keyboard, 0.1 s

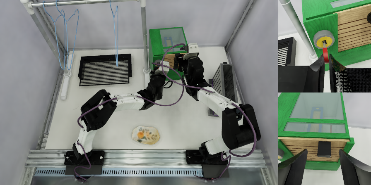R 191 741 631, -11 11 99, 99 1 11, 60. L 70 787 594, 13 4 99, 98 11 -14, 9. Camera 980, -4 87 50, 100 4 0

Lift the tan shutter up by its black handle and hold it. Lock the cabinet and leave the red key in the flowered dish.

L> x9
